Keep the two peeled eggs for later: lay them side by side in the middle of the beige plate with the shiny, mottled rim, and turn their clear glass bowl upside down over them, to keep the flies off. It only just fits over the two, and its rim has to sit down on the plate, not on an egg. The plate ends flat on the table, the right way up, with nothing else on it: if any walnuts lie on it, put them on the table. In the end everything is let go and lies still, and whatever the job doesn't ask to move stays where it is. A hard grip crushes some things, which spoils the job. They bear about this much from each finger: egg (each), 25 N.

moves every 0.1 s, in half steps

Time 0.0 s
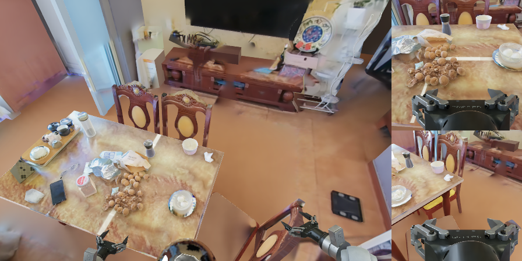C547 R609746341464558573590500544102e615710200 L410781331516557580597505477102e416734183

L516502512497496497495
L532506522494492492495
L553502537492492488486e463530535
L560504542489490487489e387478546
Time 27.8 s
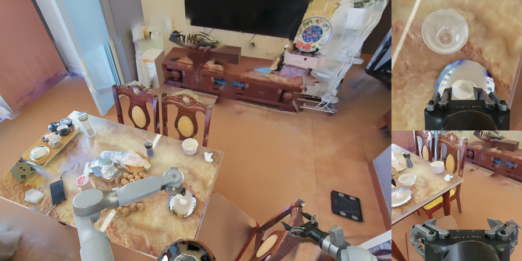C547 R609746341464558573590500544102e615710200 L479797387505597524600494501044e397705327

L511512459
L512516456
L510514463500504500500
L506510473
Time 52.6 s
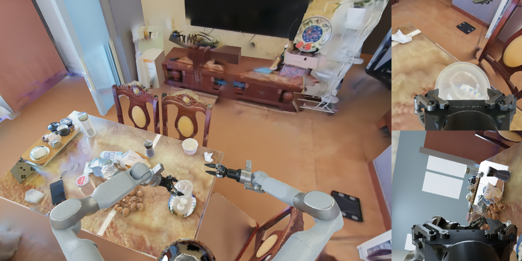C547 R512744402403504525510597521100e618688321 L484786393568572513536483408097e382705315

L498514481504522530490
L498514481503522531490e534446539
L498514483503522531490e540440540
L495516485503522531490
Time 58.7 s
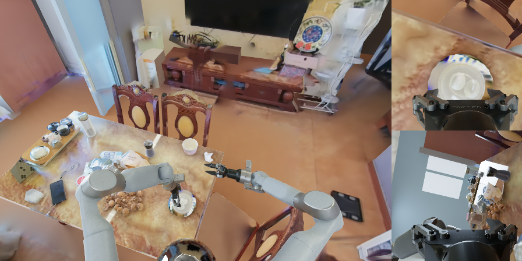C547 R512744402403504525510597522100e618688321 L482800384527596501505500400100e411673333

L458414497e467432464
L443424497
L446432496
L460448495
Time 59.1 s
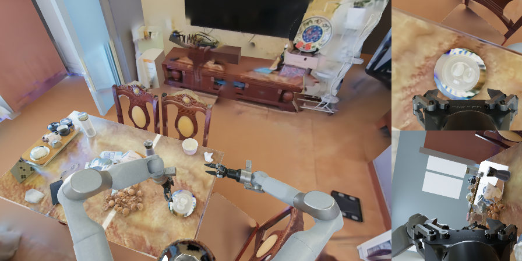C547 R512744402403504525510597522100e618688321 L471785383527596501505500400100e404663326

L474464496
L489484495
L496494499e503488497
Le504492499
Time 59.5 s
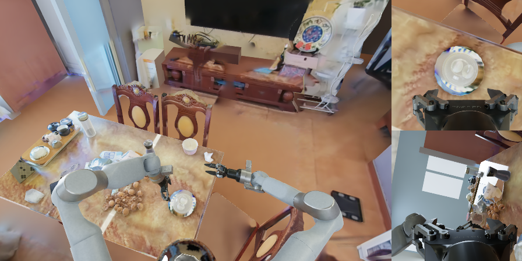C547 R512744402403504525510597522100e618688321 L469782383527596501505499400100e402660324

hold
hold
hold
hold
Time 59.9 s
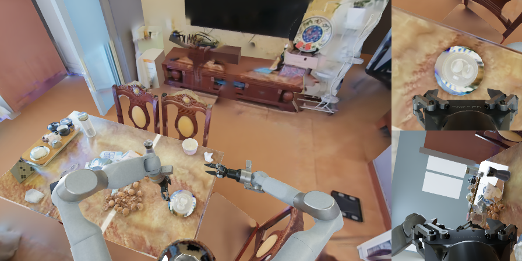C547 R512744402403504525510597522100e618688321 L469782383527596501505499400100e403660324

hold
hold
hold
hold
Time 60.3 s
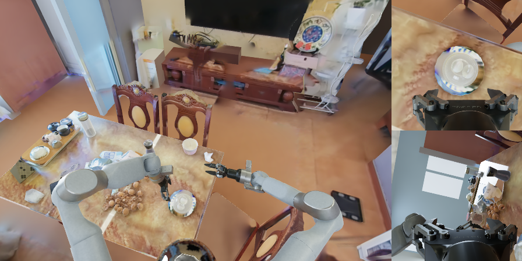C547 R512744402403504525510597522100e618688321 L469782383527596501505500400100e403660324

hold
hold
hold
hold
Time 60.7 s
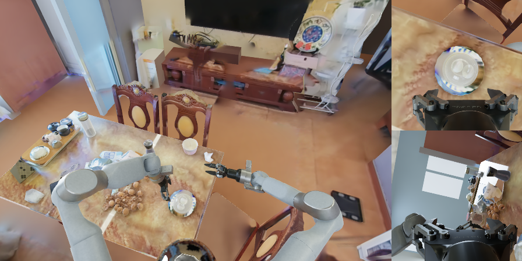C547 R512744402403504525510597522100e618688321 L469782383527596501505500400100e403660324

done
